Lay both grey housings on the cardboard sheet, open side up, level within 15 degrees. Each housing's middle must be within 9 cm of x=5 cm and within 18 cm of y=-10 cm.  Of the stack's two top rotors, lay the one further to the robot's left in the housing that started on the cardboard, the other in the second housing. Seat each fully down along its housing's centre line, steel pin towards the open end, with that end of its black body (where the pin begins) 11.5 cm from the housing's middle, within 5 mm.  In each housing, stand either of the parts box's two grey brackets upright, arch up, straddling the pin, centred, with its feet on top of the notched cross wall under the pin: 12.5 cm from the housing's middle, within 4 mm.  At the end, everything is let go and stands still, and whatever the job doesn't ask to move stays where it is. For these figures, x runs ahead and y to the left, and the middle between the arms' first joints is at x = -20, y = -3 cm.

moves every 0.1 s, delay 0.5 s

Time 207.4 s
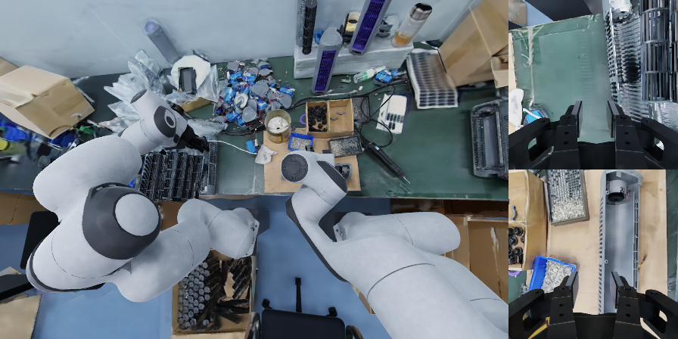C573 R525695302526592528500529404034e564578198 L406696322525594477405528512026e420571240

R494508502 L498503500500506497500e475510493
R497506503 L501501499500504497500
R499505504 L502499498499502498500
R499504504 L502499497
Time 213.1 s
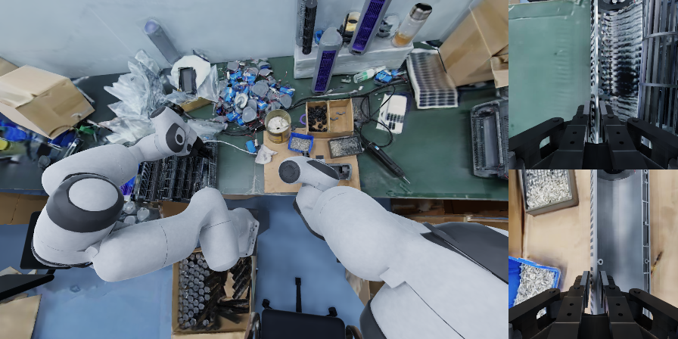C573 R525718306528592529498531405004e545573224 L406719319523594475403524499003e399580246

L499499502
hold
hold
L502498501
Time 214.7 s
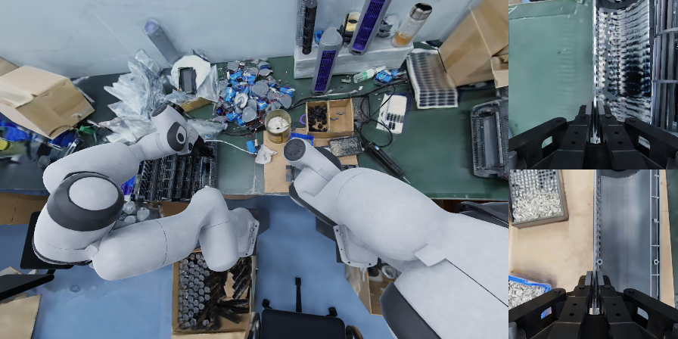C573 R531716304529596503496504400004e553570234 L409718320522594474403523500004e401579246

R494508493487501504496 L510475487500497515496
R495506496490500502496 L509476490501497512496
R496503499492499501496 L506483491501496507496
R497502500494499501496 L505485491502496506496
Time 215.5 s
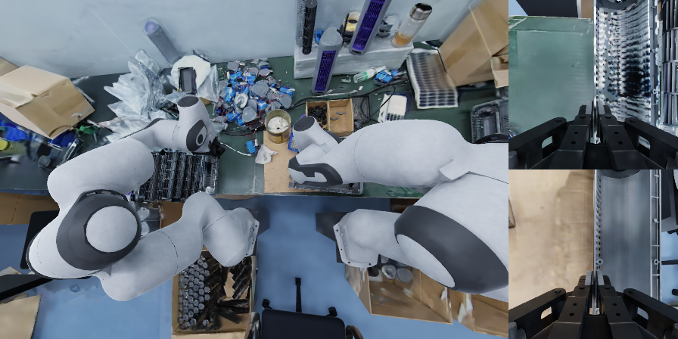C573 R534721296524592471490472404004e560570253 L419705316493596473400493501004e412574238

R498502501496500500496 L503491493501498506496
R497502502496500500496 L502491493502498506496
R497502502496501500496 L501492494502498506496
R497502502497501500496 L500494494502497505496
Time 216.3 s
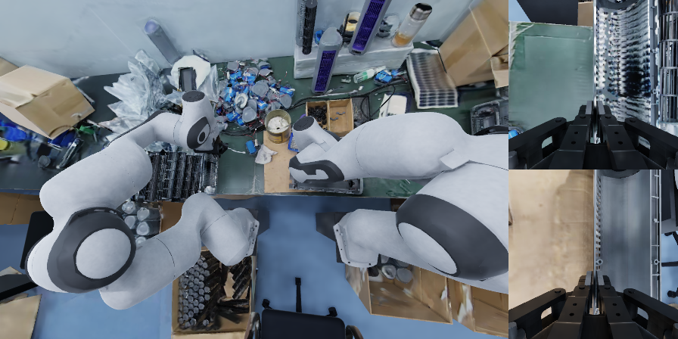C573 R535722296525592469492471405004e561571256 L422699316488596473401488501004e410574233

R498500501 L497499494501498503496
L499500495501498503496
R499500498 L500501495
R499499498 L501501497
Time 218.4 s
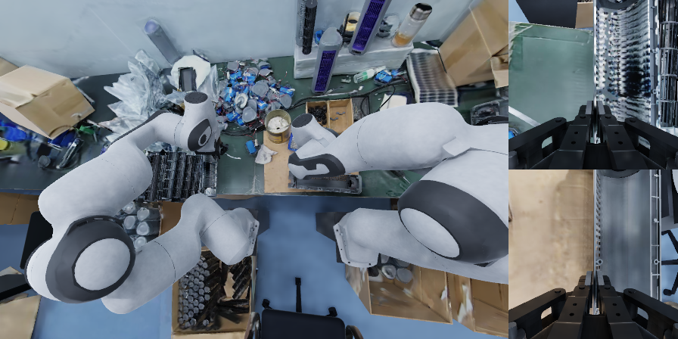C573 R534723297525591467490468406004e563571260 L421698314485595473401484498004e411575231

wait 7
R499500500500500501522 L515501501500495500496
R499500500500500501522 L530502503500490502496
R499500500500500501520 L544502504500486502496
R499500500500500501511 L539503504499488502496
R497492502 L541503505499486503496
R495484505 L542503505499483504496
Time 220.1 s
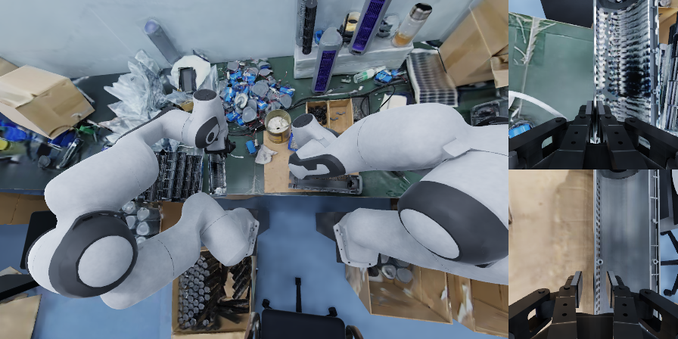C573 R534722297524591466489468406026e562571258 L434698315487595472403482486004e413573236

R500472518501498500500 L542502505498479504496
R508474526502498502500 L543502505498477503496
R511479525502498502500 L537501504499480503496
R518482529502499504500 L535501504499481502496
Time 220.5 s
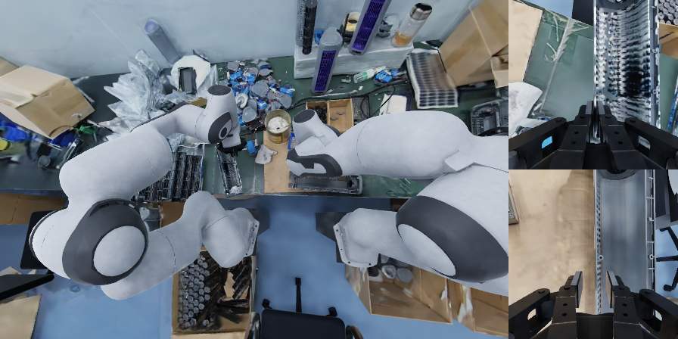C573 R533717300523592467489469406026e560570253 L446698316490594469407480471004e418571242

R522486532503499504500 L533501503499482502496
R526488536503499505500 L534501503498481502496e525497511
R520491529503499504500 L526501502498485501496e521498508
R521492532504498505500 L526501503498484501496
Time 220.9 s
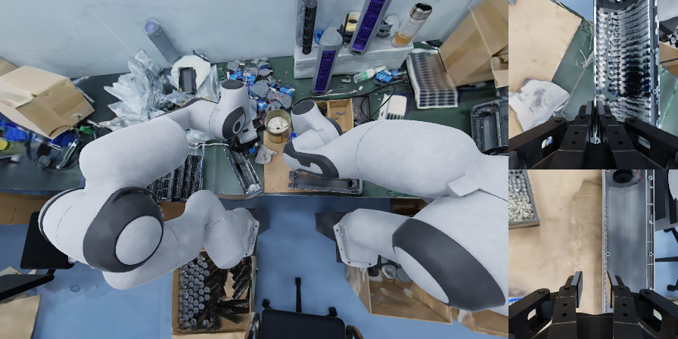C573 R534709307522593472491473404026e559569247 L459698317493594466415476453004e425570248

R522493535505498505500 L526501503499483501496
R526492540506498505500 L529500503499481501496
R521494533504498503500 L524500502499484501496
R523494534504497503500 L526499502499484501496
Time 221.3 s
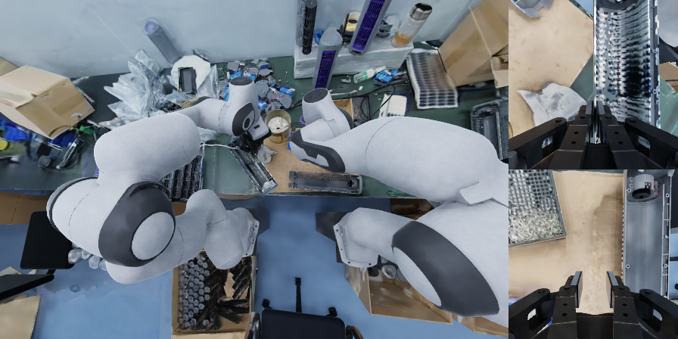C573 R541706316518595475491476403026e560569245 L467698317497593464423474441004e430569250

R523494536505497503500 L528500502499483501496
R526494541506497504500 L532499502498481501496
R522497534504497504500 L526500502499485500496
R523498536504497504500 L528500503499484500496
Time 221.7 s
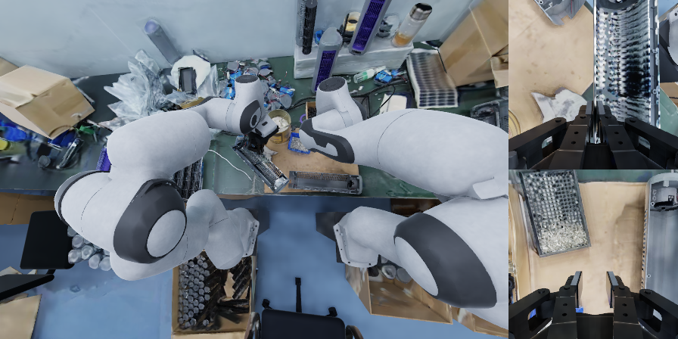C573 R548704325514597480492481402026e561569246 L474698318501593462433473431004e434569252

R523498538504497504500 L530501503499483500496
R526498543505497505500 L534500503498481500496
R521500536503498504500 L528500503499485501496
R521501537503498504500 L532502503499484501496
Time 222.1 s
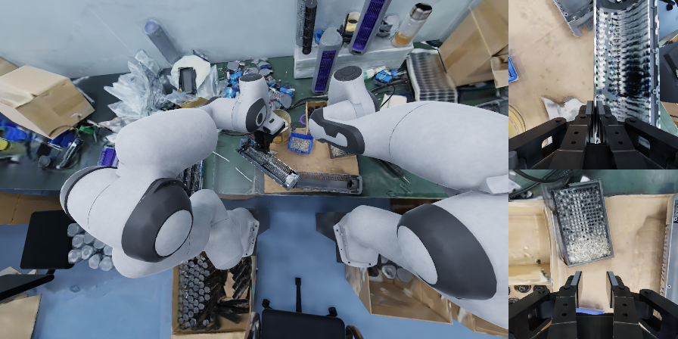C573 R554701334510599487493488401026e563569247 L481698318505592462443471423004e437569253

R521501540504497504500 L536503504499483501496
R524500545505497505500 L542503504498481500496
R520502538503497504500 L533503504499484500496
R514505530502498503500 L537505505499485501496
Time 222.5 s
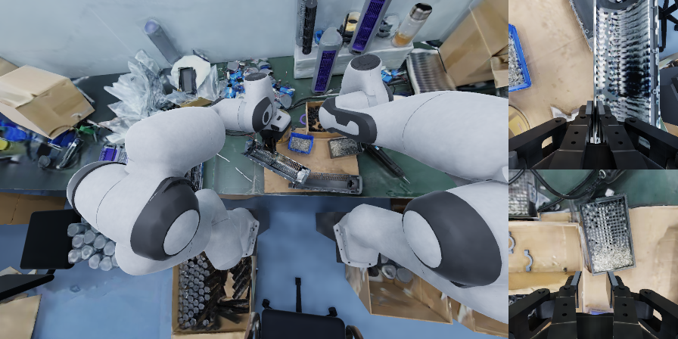C573 R561698343506600493494493400026e566569250 L489698318509592462454470416004e440569255

R507508524501498502500 L541507506499484501496
R503509521501497502500 L548508507499483500496
R502508517 L539508506499487500496
R502508517 L540511507499489500496
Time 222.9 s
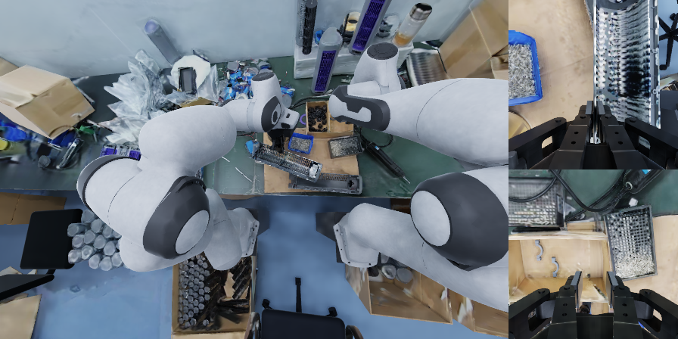C573 R567696353503600498494498400026e569570254 L498698318514592463467469411004e445569256

R503508518 L541512508500490500496
R502509519 L546514510500489500496
R502509517 L538511509500491500496
R500511518 L539515509500492500496
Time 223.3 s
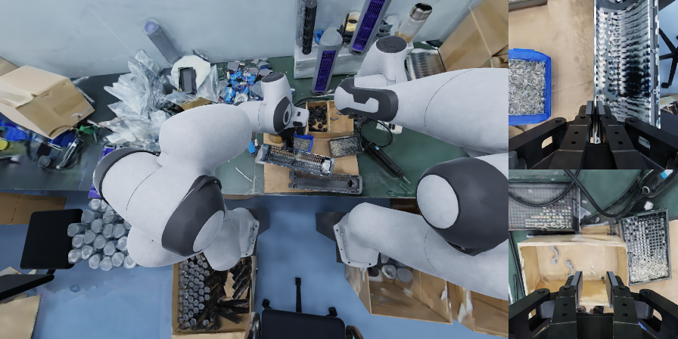C573 R568697357501600500495500400026e571570257 L510700319518591464477468408004e452570258

R499512519500500501500 L540518509500491500496
R498512518 L537517509500492499496
R496514519 L531523507500493500496
R495515519 L523525506500494500496
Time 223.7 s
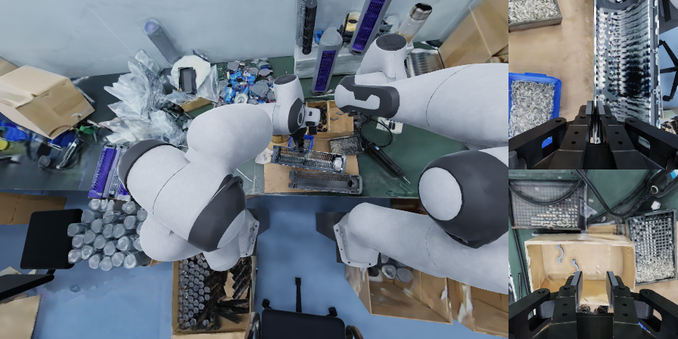C573 R568698359500600500496500400026e572571260 L520704319519591464483467407004e461573261

R495514518 L516522506501495499496e519511511
R493514517 L511520506501496499496e514510511
R492513517 L509517505501496498496
R492513516 L506513506500496497496
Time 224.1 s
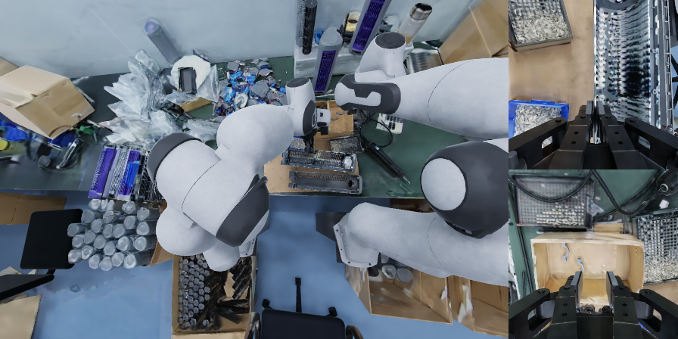C573 R567699362500600500497500400026e574572263 L529710320520591465487467407004e470576263

R494511515 L505509507500497497496
R495511514 L504507507500497497496
R496511514 L504506507501498497496
R496511513 L504507506501498496496
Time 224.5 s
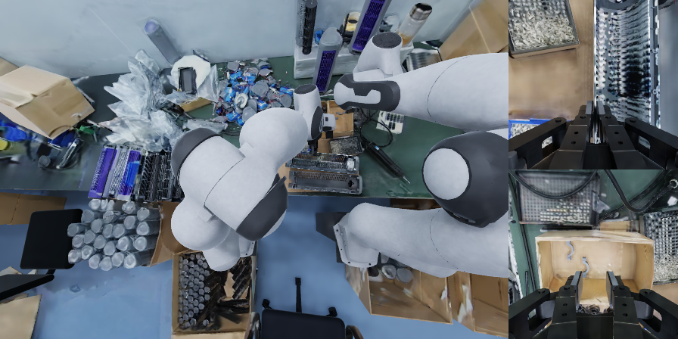C573 R566701365499600500497500400026e576573266 L532717319519592465489467406004e475579265

R495511513 L504507505501498496496
R495512513 L503508504501498497496
R496510512 L503506504501498497496
R497509511 L503505504501498498496
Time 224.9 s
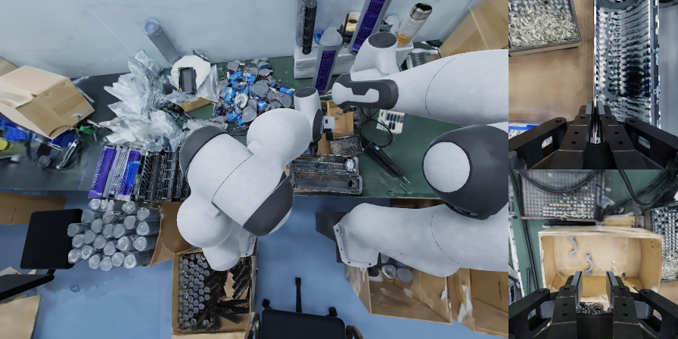C573 R564702366499600500497500400026e576574268 L532720319519592465490466406004e477580266

R499508510 L503504504501498498496
R499507509 L503504504501498498496
R499507509 L503504504501498498496
R499507507 L503504504501498498496
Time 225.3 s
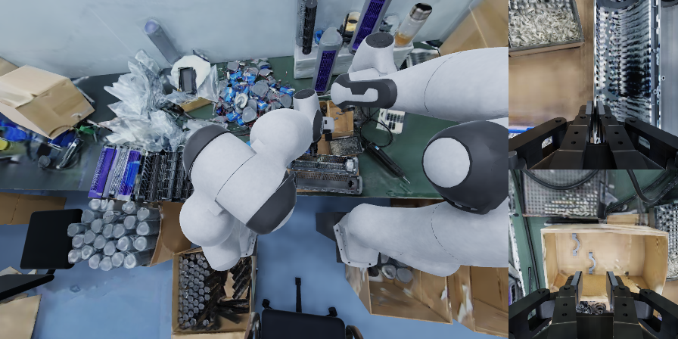C573 R563704367499600500497500400026e577575270 L532721319520592465489467406004e478581267

R499505505 L503503504
R499503503 L502501503
L502501503
L502501503
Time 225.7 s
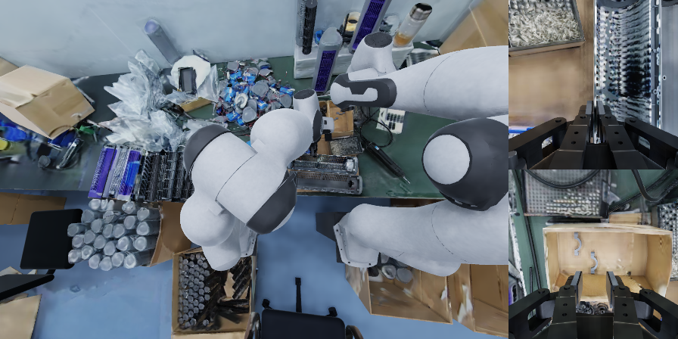C573 R563704368500600500496500400026e578576272 L533722319521592465489467406004e478581267

R501498499 L502501503
R501498499 L502501503
R501498498 L502501502
R501498498 L502501502
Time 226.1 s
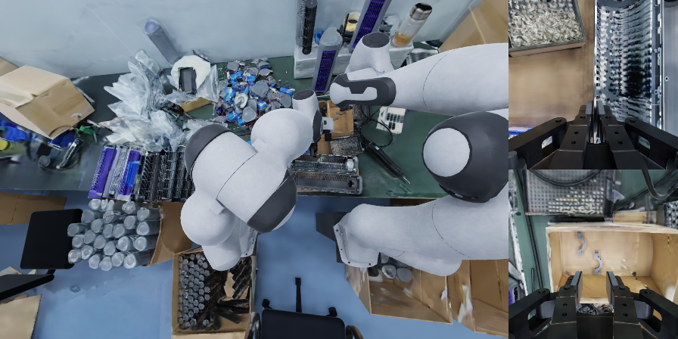C573 R563706370499600500496499400026e578577274 L533722319521591465490467406004e479581267

R501498498 L502501502
R501498498 L502501502
R501498498 L502501502
R501498498 L502501502
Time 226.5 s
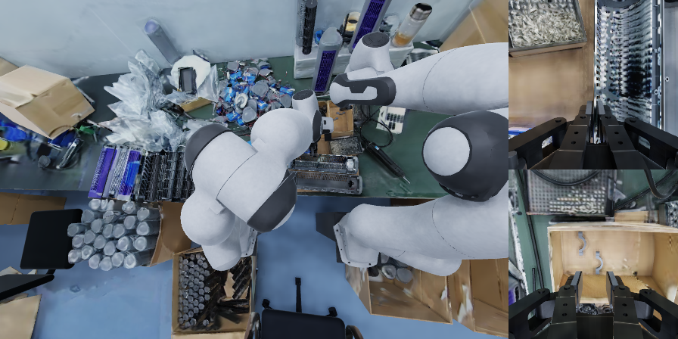C573 R563706370499600500496500400026e579577274 L533722319522591465490467406004e478581268

R501498498 L502501502
R501499498 L502501502
R500500497 L502501502
R500501497 L502501502
R500501497 L502501502
R500501497 L502501502
R500500498 L502501502
L502501502
L502501502
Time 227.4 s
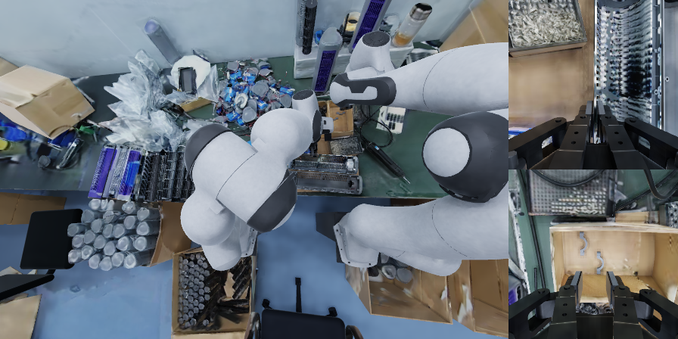C573 R563706370500600500496500400026e578577274 L533722319522591465490467406004e478581268

L502501502
L502501502
L502501502
L502501502
R500500500500499500492 L502501502501499499522
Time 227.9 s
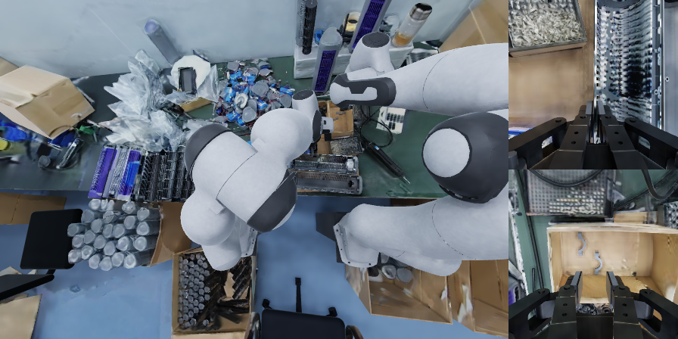C573 R563705370500600500496500400026e578577273 L533722319522591465490467406004e479581268

R500500500500499500492 L502501502501499499522
R500500500500499500495 L502501502500499499520
L499500501500500500511
L498499502
L498498502
L498498502
L499498501
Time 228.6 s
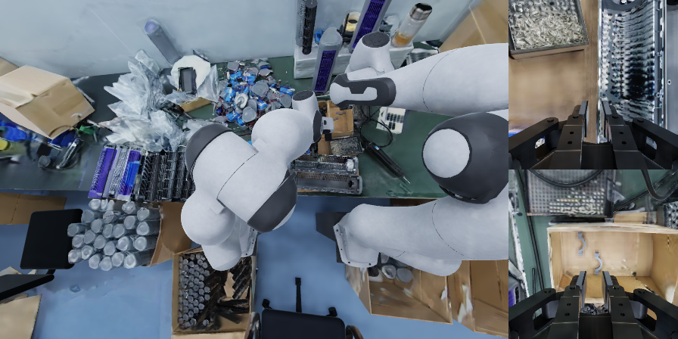C573 R563705370500600500496500400018e578577273 L534723319523591466491468406024e479582268

hold
hold
L499499499
L498499499
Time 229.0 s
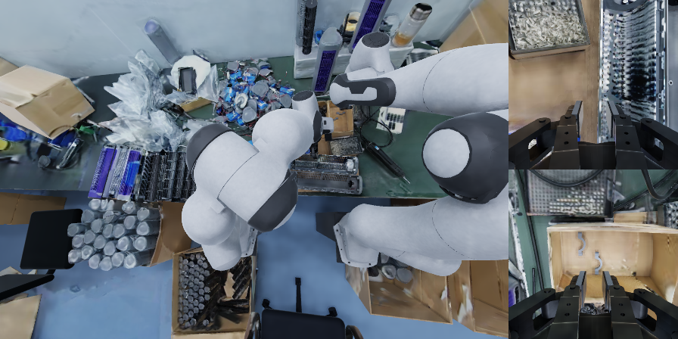C573 R563705370500600500496500400018e578577273 L534723320523591467491468406026e479582268

L496487503
L493475508
L489464511
L488456511
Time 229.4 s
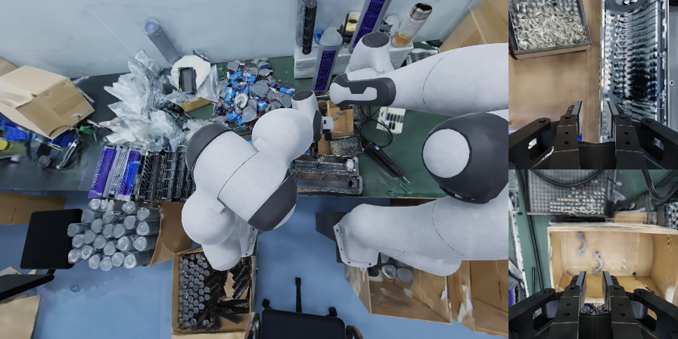C573 R563705370500600500497500400018e578577273 L534723320523591467491468406026e478581268

L477457507498495501500
L467461503498491502500
L466471497498491503500
R503510498 L459478491497489503500
R506519497 L455482487497488504500
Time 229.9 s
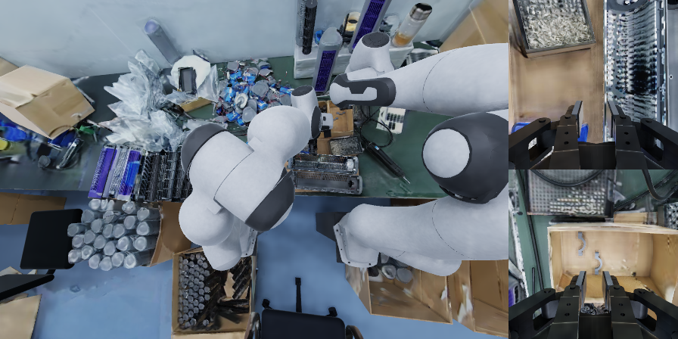C573 R563705370500600500497500400018e578577273 L532717324522592468489469405026e475580267

R509528496 L450483486498487504500
R506527499 L459485486498489503500
R502530502 L459484487499488502500
R498531505 L458484488500487502500
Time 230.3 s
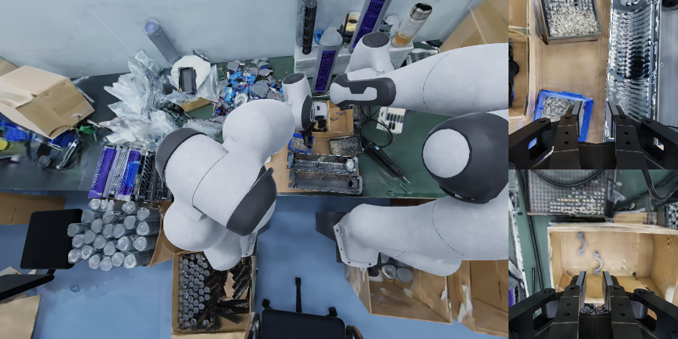C573 R563706369500600500497500400018e579577274 L522708329523593470497470405026e466575264

R496532506 L454485489500486503500
R495528507 L462487489501488502500
R495529507 L462487489501488502500
R495530507501503501500 L461487489501488502500
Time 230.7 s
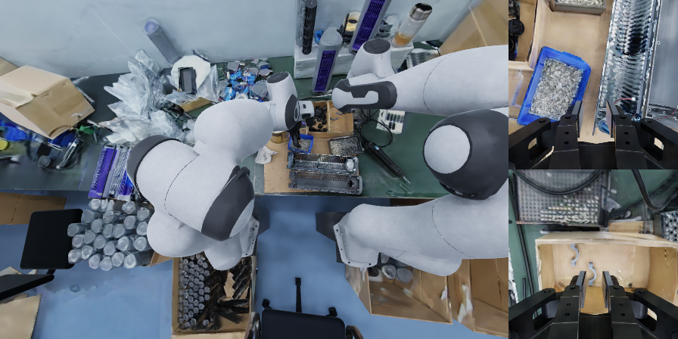C573 R567712367501600499498499400018e580578276 L509704328522593471507469405026e456572261

R495532508502503501500 L456487490501486503500
R495528508502503501500 L464490490501488502500
R495521508501503501500 L463489490501488501500
R495513508501503501500 L462489489501488502500
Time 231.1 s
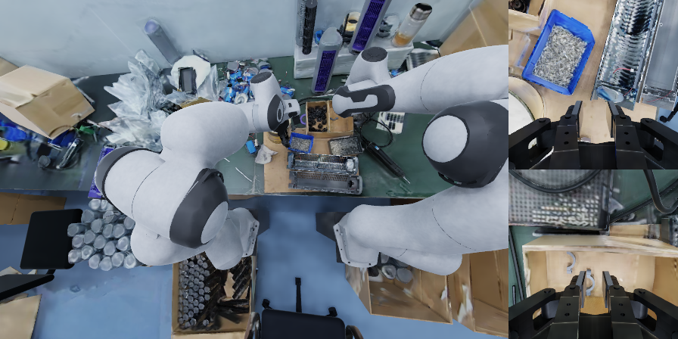C573 R567719367501600499499499400018e581581280 L497701328522594473518469407026e446570257

R495508510502503501500 L457488489501487503500
R496505511502503500500 L465490489501488502500
R496505510502503500500 L464489487500488501500e473502467
R496505510502503500500 L463489486500488502500e475503465
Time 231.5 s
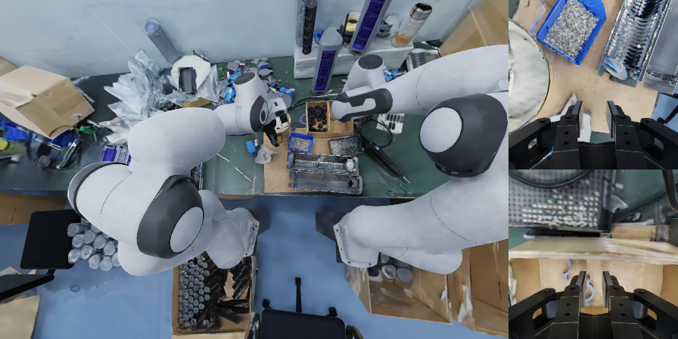C573 R567725366500600499499499400018e582583283 L486698328522595476527470409026e438569253

R496505509 L458489485499487503500
R497505507 L466490485499489503500
R499504504 L466490485499489502500
R500503502 L465490484499489503500
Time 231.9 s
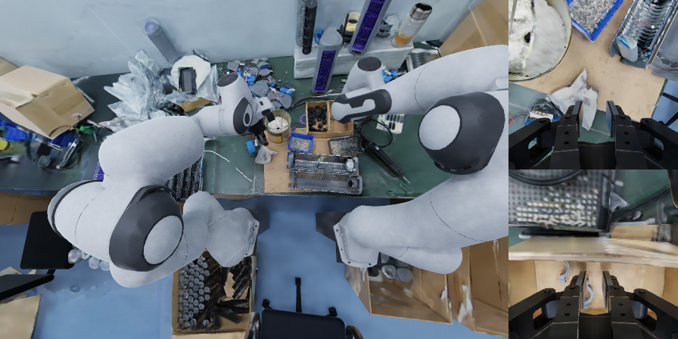C573 R567725366501600499499499400018e582583284 L474695329522596481538473411026e431569246

L460490484499488503500
L467492484499489503500
R500498499 L466493484500489503500
R500498499 L464493483500488503500
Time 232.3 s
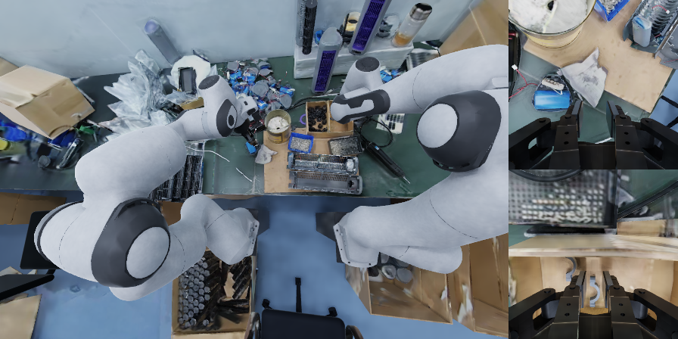C573 R565727369500600500497500400018e582584285 L460692329521596484549475416026e425570239

R500498499 L460493482499487503500
R500498499 L468495483499489502500
R500498499 L467495483499489502500
R500498499 L465496483499489502500
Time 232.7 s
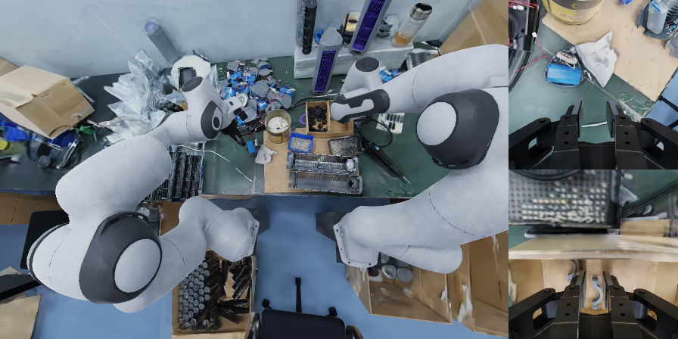C573 R566727369500600500496500400018e583585286 L450689328520597486557477421026e423570232

R500498499 L460496482499488503500
R500498499 L468497483499489502500
R500498499 L467497482500489502500
R500498499 L466497482500488503500
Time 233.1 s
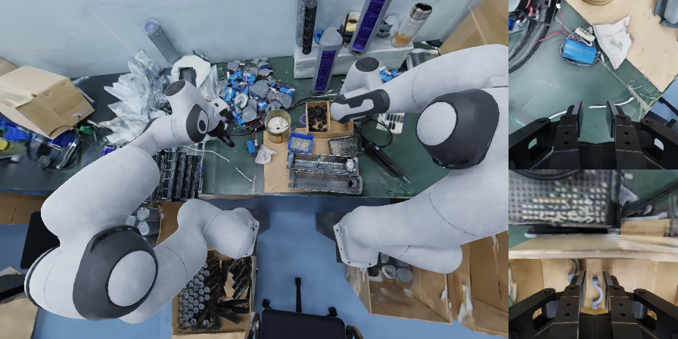C573 R565727369500600500496500400018e583585286 L438687326519598489565479427026e422572226

R500498499 L462497481499487503500e507505478
R500499498 L470498482499489502500e506504482
R500500498 L468499482499490502500
R500500498 L466499482499490503500
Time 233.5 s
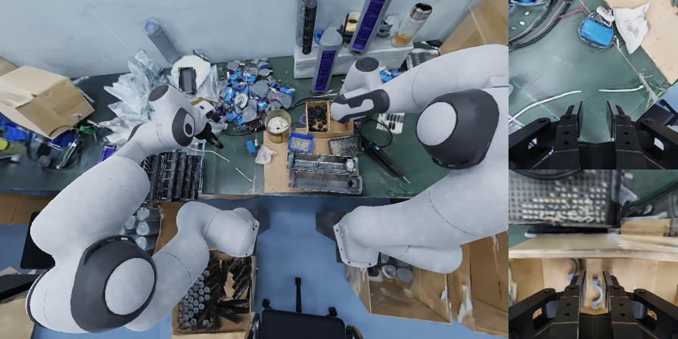C573 R565727369500600500497500400018e583585286 L424685323517598491573482435026e423573220

R500500497 L461498482499489503500
R500500497 L468498484499490503500
R500500497 L467497485499489503500
R500500498 L465497485499489503500
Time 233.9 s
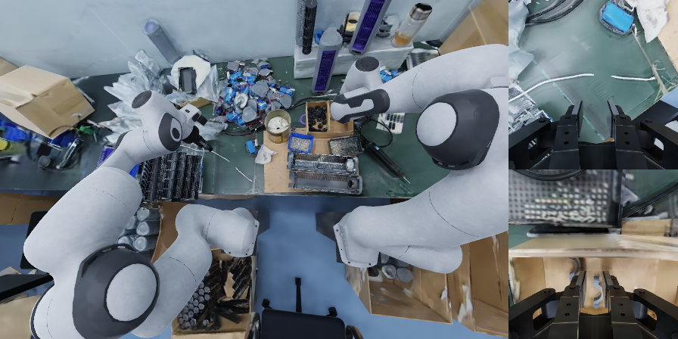C573 R565727369500600501497501400018e583585286 L412684320515599494580484443026e424574216

L460497484499488503500
L467498486499490502500
L465498485499489503500
L464499485498489503500
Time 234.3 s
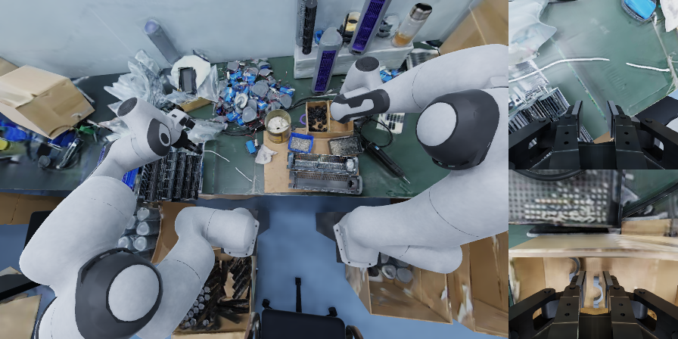C573 R565727369500600501497501400018e583585286 L401684317513599496586487450026e426574214

L459499485498488503500
L466500488498490503500
L464501488498489503500
L462502488498489503500
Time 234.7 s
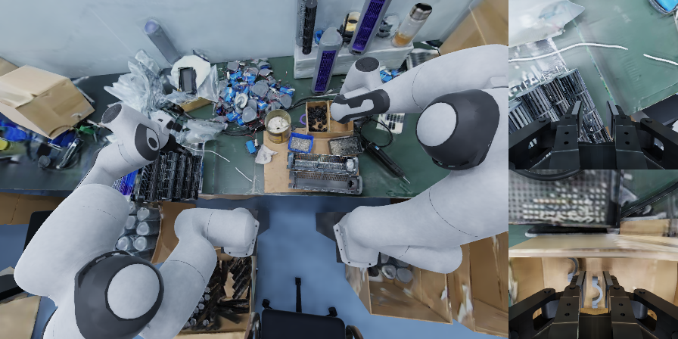C573 R565727369500600500497500400018e583585286 L389682313511599498590490459026e427574213

L456502487498488504500
L463503490498489504500
L461503491498489504500
L459503492499489504500
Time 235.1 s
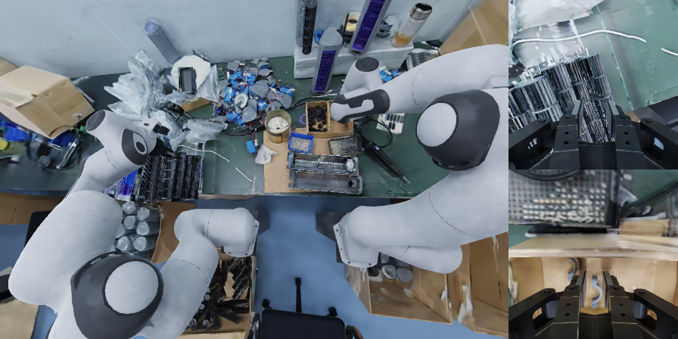C573 R565727369500600501497501400018e582585285 L380681310509600499594491466026e428574213

L456503491499488505500
L462504492499489504500e501493524
L466504493499490504500e501493524
L471504495499491503500
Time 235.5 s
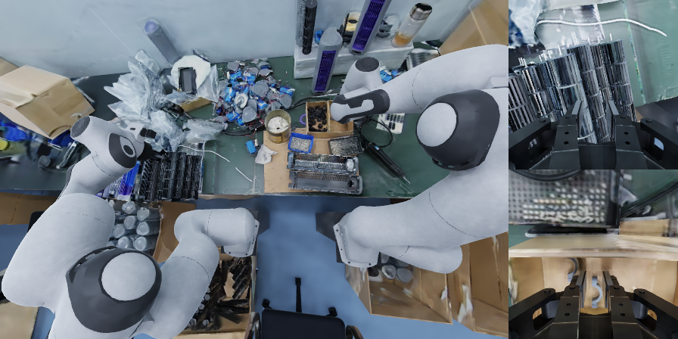C573 R565727369500600501497501400018e582585285 L368680306507600500597493476026e428573215

L475505497499492502500
L478505498500493501500
L482505499500494501500
L485505500501495501500
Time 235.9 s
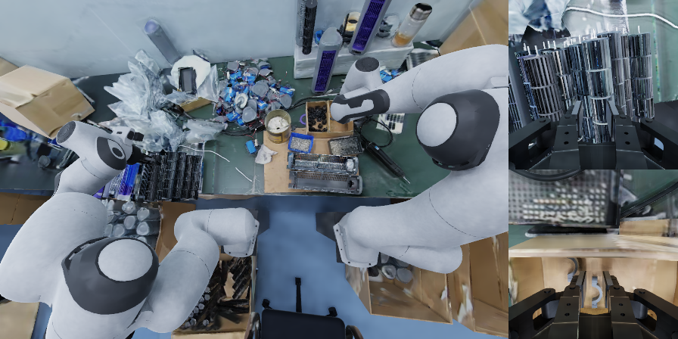C573 R565727369500600501497501400018e582585285 L357679303503600500599497485026e428572218

L488505501501495500500
L490505501501496500500
L490505500501496500500
L490505501501496500500
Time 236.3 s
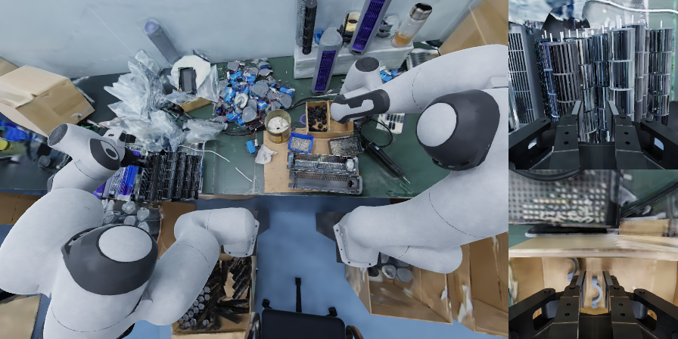C573 R565727369500600500497500400018e582585285 L349678301500600499600499491026e428571222

L492506501501497500500
L495506502
L498506503
L500506503
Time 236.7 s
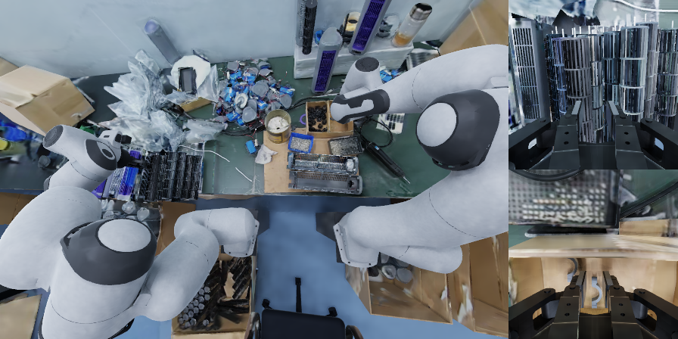C573 R566727369500600500497500400018e582585285 L346678300500600500600500494026e427571224

L500505503
L500505502
L500504501
L501503501
